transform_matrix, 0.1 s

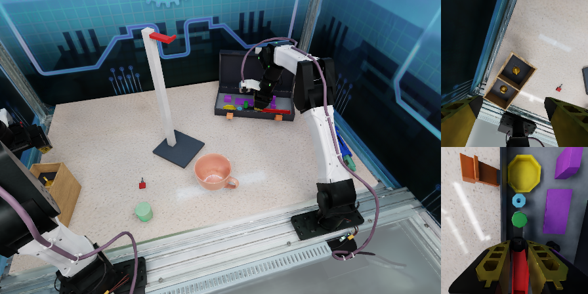R 504 -277 44, 7 26 -96, 94 -33 -2, 21. L 261 435 228, 23 10 -97, 37 -93 0, 93. Camera -225 73 694, 64 -17 -75, -26 -96 0
right matrix: 0.320 0.945 0.069 0.504 0.908 -0.327 0.263 -0.277 0.271 -0.022 -0.962 0.044; gripper: 0.021
left matrix: 0.898 0.374 0.232 0.261 0.360 -0.928 0.098 0.435 0.252 -0.005 -0.968 0.228; gripper: 0.093

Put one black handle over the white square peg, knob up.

right matrix: 0.318 0.945 0.080 0.505 0.908 -0.328 0.261 -0.278 0.273 -0.010 -0.962 0.048; gripper: 0.000
